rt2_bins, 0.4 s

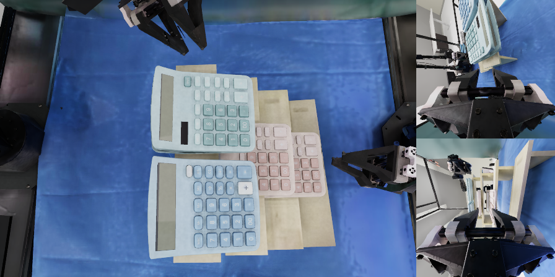R -51 -223 150, 25 97 3, -2 4 -100, 36. L 111 51 275, -59 -48 -64, 16 72 -68, 35. Camera -142 5 680, 24 4 -97, 1 -100 -4

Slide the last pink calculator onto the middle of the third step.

0 128 128 128 128 128 128 124 131 131 131 128 128 128 123
